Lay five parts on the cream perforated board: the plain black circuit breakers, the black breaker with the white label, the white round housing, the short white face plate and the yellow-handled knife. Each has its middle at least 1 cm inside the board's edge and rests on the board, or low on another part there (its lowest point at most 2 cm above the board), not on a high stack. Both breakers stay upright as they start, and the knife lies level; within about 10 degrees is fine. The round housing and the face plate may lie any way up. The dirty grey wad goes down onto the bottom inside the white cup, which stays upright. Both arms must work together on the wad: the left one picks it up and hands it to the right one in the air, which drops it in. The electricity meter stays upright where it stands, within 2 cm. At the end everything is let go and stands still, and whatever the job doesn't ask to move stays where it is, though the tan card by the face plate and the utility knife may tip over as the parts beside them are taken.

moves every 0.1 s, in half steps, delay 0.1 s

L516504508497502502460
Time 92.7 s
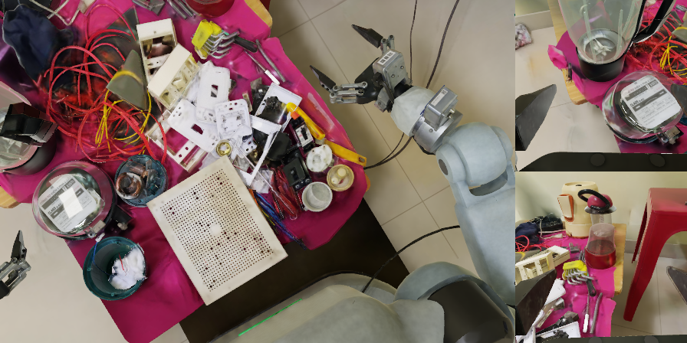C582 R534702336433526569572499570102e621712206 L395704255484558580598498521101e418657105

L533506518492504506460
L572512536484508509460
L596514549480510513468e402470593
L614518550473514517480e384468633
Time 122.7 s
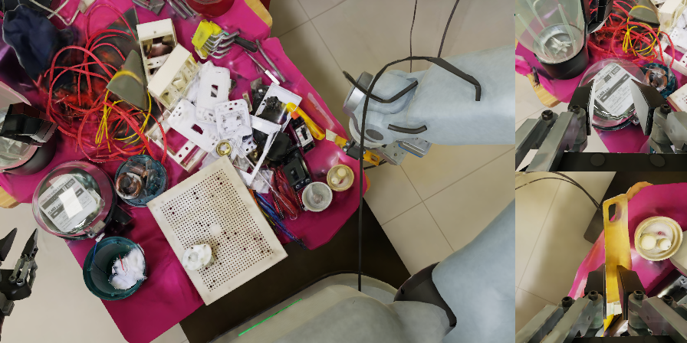C582 R552746298501600500451500413011e596593283 L409704256503564576600500496032e414654108

R466460471503510500490
R440468450503520500490e439458488
R415482426504520499490e403466510
R407496415505522496490
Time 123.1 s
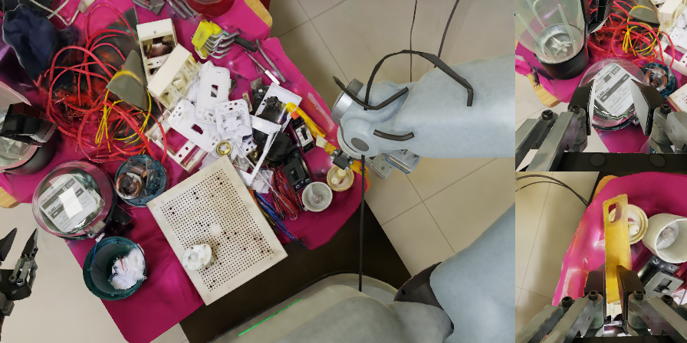C582 R544740292500600502441502419011e589588281 L409704256503564576600500496032e414654108

R400502402502522499490
R400502405503520500490
R401502407504520499490
R400502405503522498490
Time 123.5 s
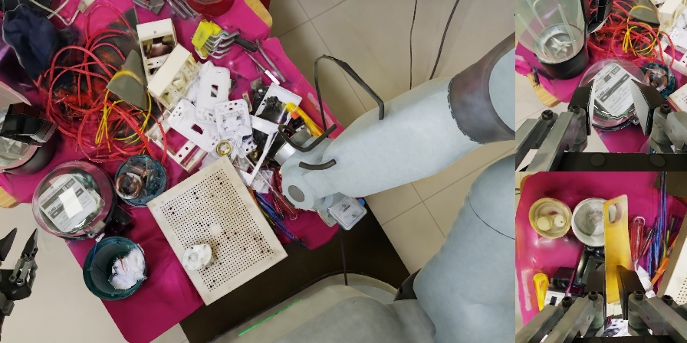C582 R524739275502600505425505433011e565586286 L409704256503564576600500496032e414654108

R407504415502518499490e406552545
R412508428503516500490e427572556
R438528444500512503490
R461546464500506503490
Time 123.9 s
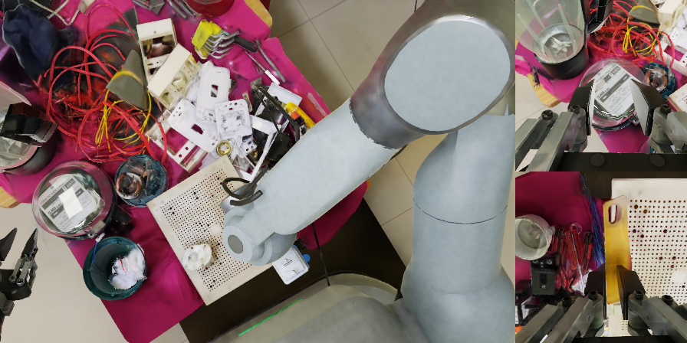C582 R508741260504600507416507446011e546595292 L409704256503564576600500496032e414654108

R485548484e469578548
R495544494e492584556
R500536493
R501528494
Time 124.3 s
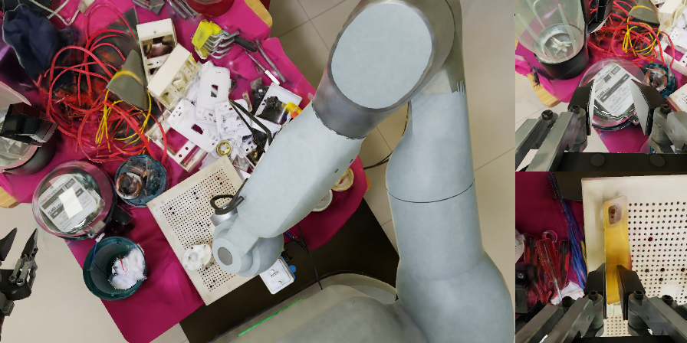C582 R504750257503600507415507447011e538607300 L409704256503564576600500496032e414654108

R500516500e504534519
R500506500e510526517
hold
hold
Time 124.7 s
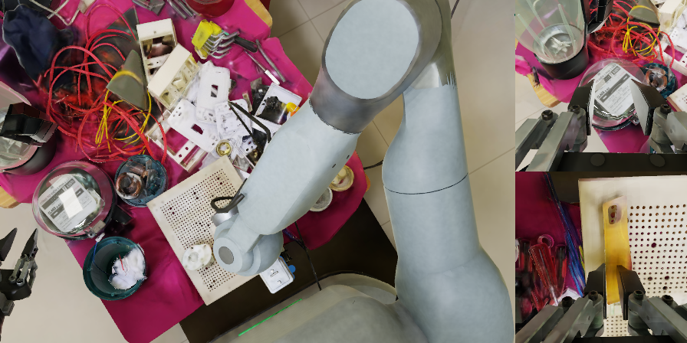C582 R504752257504600507415507447011e538613303 L409704256503564576600500496032e414654108

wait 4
R500500500500500500526
R500500500500500500526
R500480500500500500522e528512514
R500462500500500500506e544506515
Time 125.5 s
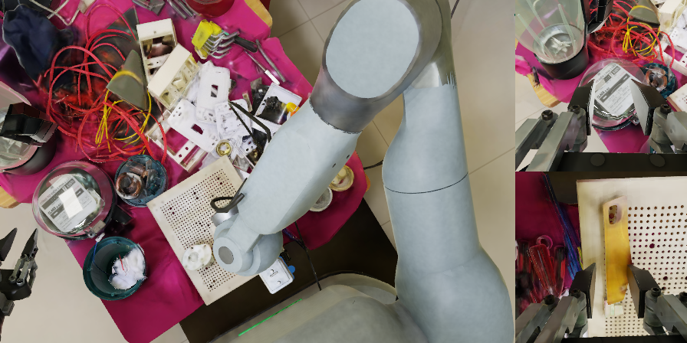C582 R504752257504600507415507447033e540613303 L409704256503564576600500496032e414654108

R507458512
R519460533498502501500
R538470574498508501500e630482503
R552482601497510502500e657496500
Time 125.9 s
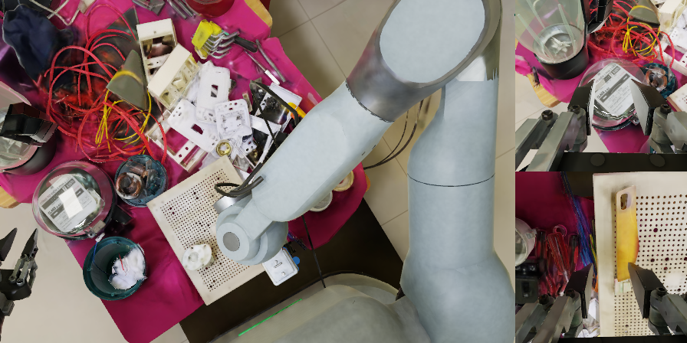C582 R507744264503600506415505448036e558611304 L409704256503564576600500496032e414654108

R561488616496514501500
R562488621497514502500
R558486622497514502500
R557488614497514502500e626534469
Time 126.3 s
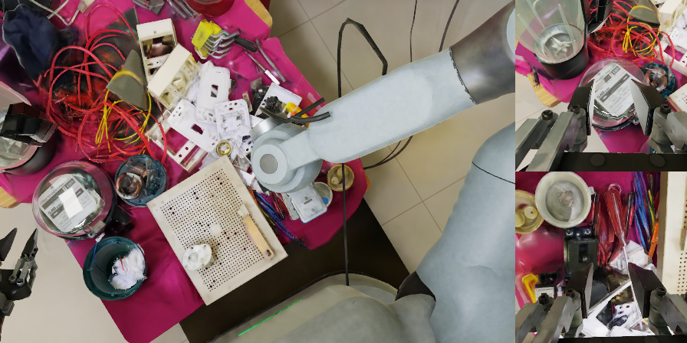C582 R518742284502600502412503453036e585612302 L409704256503564576600500496032e414654108

R546488603500512503500e598538475
R538492581497510502500
R526492558498508501500
R519494543500506500500
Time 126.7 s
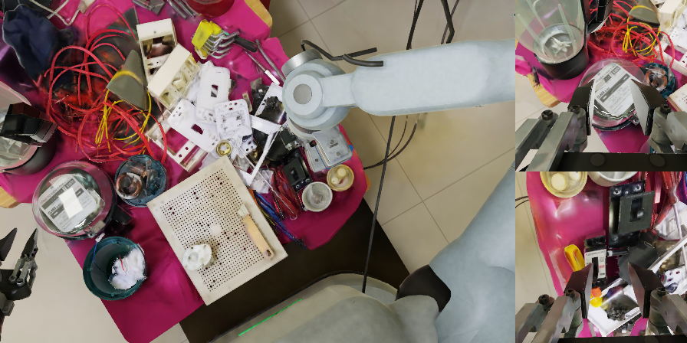C582 R527740301501600500409500459036e603617297 L409704256503564576600500496032e414654108

R510498520
R504500509
hold
hold
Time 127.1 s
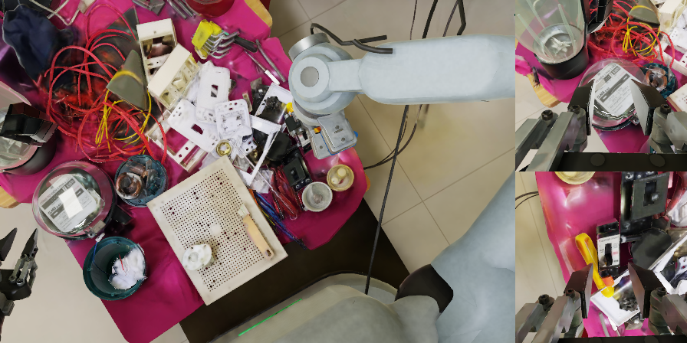C582 R528739305501600500408500461036e605618296 L409704256503564576600500496032e414654108

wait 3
R500512500500498500505
R500526500500496500505
R500546497
R502556496
R504548495
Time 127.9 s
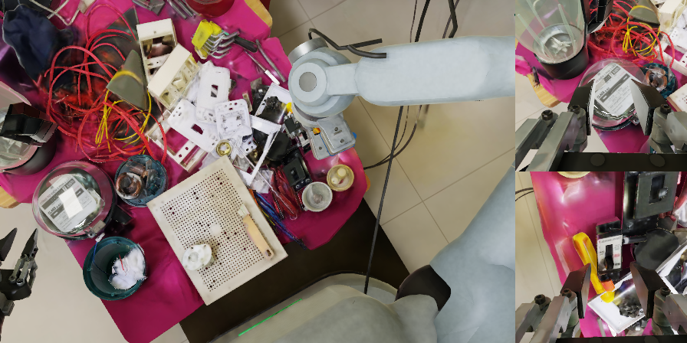C582 R528745306500600500409500459040e603620298 L409704256503564576600500496032e414654108

R504538495e495524514
R500520497e500518507
R499508498
hold
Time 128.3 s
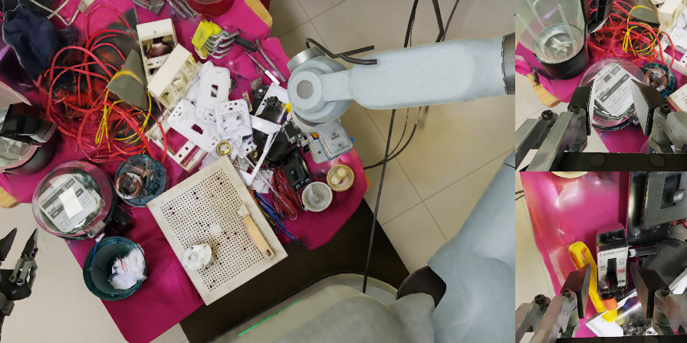C582 R529751305501600499409500459040e602624301 L409704256503564576600500496032e414654108

hold
hold
hold
R500500500501500502460
R500498500501500502460
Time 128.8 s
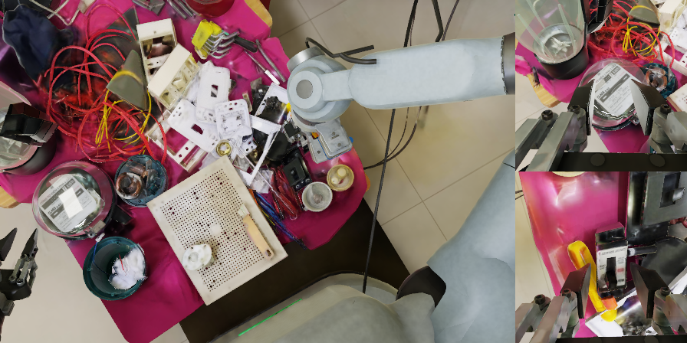C582 R529751306501600500409500459034e602624301 L409704256503564576600500496032e414654108

R503494488500500500472
R508488477500500500474
R507470482500500500474
R503456490500500500474
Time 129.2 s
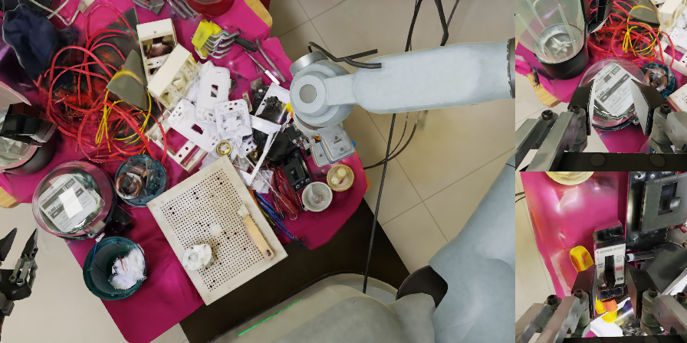C582 R530750303501600500409501459027e604624299 L409704256503564576600500496032e414654108

R498446501
R497442502
R495454504e525498484
R495466504e520504487
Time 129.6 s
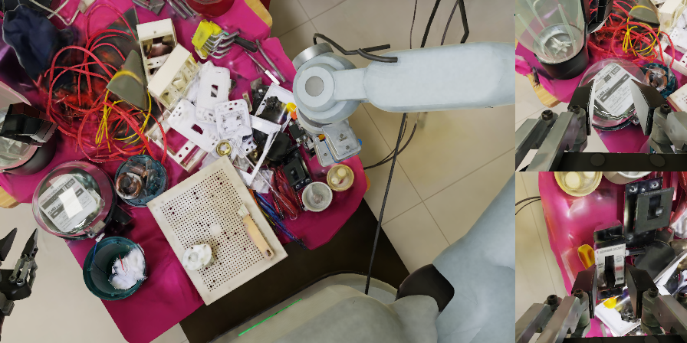C582 R530740303501600499409501460027e607621296 L409704256503564576600500496032e414654108

R497482500
R497492500
hold
hold
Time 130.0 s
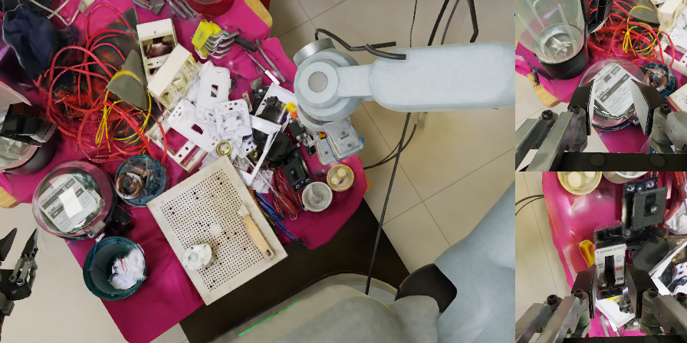C582 R530737303501600500409501459027e609621295 L409704256503564576600500496033e414654108

R494480495
R490464490
R465464463503496500490
R447470435504494499490
R429484408504490499490e413470537
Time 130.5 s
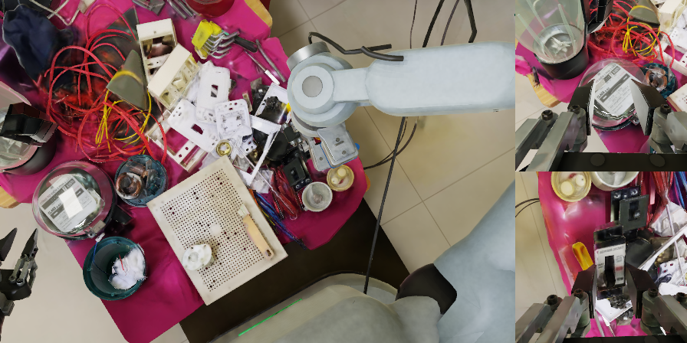C582 R526731297501600500408501460027e605618295 L409704256503564576600500496033e414654108

R423496396503490498490e386478545
R419502384503490498490
R418502386503488498490
R417502388503488498490
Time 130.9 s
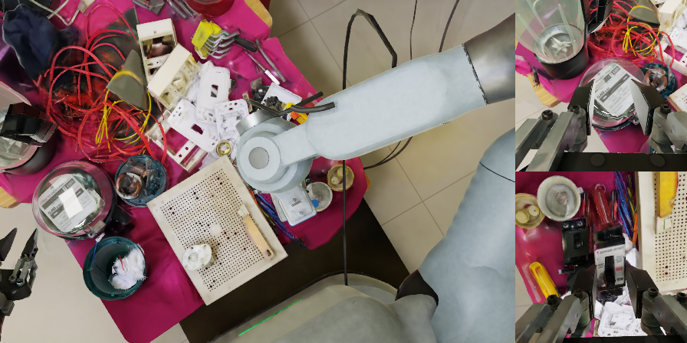C582 R510730277502600503410504456027e582611302 L409704256503564576600500496033e414654108

R416500390504490499490e338510516
R422502401503490500490e354526508
R429506408500492500490
R449526438
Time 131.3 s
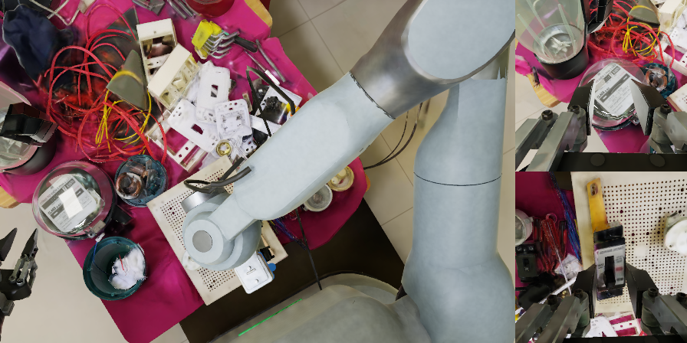C582 R493731254503600506413506451027e549613305 L409704256503564576600500496033e414654108

R467544462
R486550485e456560515
R496548495e475566521
R502540496
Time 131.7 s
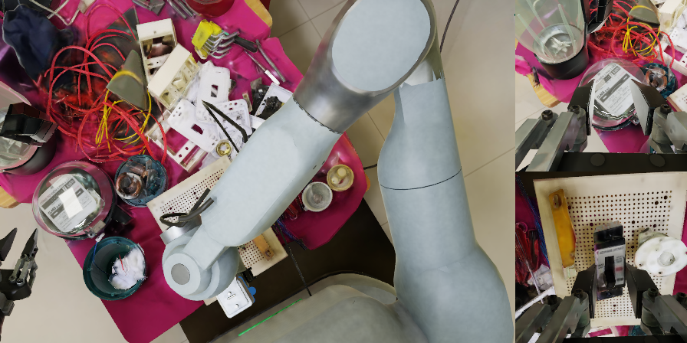C582 R489738250503600507414506449027e537618305 L409704256503564576600500496033e414654108

R503530498
R502516499
R500508500e496518505
R498504501e498516504
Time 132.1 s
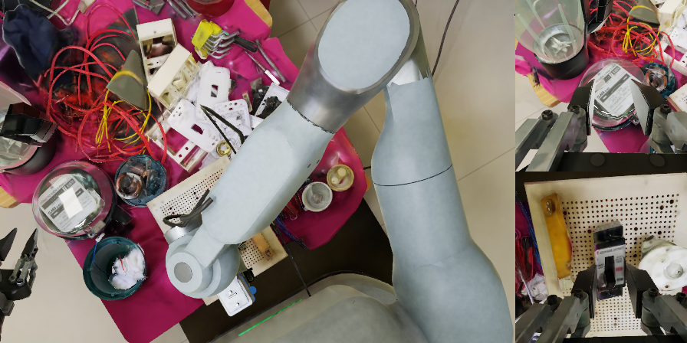C582 R489743249503600506414506450027e535624306 L409704256503564576600500496033e414654108

hold
hold
hold
hold
hold
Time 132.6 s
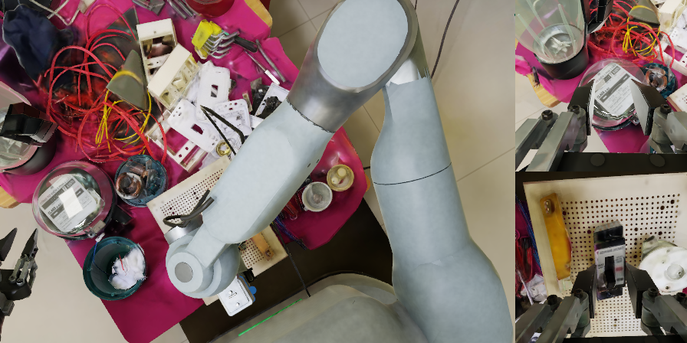C582 R489743249503600506414506450027e535625307 L409704256503564576600500496033e414654108

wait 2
R498498501502498499516
R500498500502498499516
R499482498500498500514
R500464497500500500505e515496504
